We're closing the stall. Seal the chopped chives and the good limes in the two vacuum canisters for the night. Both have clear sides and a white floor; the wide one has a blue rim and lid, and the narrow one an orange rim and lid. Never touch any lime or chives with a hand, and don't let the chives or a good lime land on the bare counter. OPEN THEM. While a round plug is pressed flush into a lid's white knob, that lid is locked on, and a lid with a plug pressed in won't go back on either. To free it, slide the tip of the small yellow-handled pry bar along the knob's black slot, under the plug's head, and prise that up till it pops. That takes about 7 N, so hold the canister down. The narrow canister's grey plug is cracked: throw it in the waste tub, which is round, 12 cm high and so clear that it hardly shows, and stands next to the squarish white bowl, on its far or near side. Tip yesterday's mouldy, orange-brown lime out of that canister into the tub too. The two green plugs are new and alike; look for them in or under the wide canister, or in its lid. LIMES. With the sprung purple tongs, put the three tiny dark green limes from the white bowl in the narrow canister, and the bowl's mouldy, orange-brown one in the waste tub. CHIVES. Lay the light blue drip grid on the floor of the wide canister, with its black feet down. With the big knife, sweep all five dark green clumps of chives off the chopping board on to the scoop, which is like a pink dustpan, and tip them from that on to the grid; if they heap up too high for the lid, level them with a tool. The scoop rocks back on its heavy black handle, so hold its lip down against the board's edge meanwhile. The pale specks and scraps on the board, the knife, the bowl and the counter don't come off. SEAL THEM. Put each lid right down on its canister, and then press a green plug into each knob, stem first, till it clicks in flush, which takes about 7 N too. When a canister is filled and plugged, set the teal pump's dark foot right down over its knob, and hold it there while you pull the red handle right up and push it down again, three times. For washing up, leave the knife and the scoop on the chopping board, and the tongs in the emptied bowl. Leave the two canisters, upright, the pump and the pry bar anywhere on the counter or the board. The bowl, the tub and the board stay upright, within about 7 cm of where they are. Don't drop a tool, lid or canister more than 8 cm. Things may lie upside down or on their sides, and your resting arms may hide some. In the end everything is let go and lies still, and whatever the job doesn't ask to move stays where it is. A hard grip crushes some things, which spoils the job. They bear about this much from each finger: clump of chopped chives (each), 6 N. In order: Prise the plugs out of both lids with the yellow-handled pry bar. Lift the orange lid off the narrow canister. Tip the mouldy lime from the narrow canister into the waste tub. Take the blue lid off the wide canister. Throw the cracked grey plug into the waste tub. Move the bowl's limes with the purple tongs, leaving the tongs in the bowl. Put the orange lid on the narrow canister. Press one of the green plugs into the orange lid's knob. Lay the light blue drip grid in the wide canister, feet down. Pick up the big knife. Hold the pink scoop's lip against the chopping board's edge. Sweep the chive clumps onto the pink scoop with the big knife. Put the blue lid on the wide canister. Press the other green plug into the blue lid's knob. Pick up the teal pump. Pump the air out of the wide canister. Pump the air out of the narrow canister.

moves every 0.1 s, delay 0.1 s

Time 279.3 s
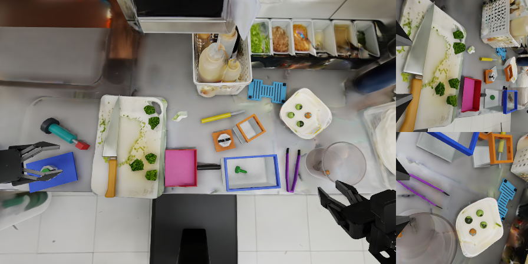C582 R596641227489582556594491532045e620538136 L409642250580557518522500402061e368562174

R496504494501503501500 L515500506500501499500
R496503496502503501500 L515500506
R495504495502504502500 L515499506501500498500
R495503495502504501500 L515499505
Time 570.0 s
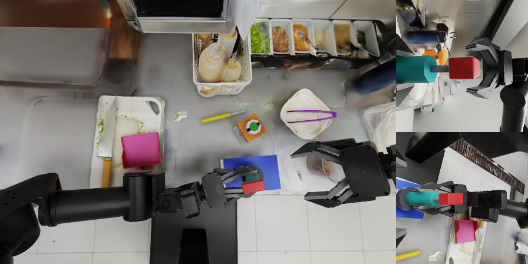C582 R553601239431571483476500597073e633555174 L541623236596488524524500403030e406612214

R497504498500500500493 L500515498
R498504498 L500510498
R497505498500500500489 L503505499
R496506498500500500490 L506503500
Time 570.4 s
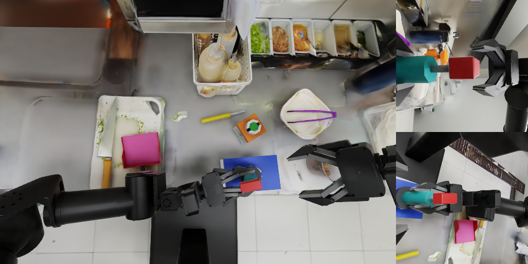C582 R552602239431571483476500597064e633555174 L541627236596488524524499403030e408613213

R495507497499499500484 L507503501
R495507497499499500489 L506502501
R497505497499500500493 L503501501
R499503498 L503501501
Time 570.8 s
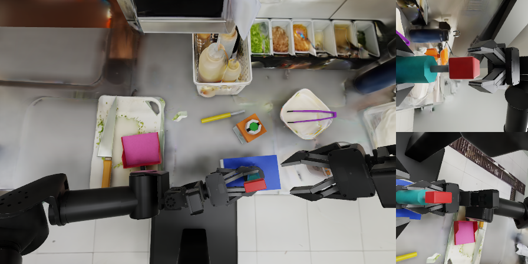C582 R550604238431571483475500597048e633555175 L543628236596488524524499403030e410614214

L504501502
L506502503499499505490
L506503502498500508490
L505499500499501507490
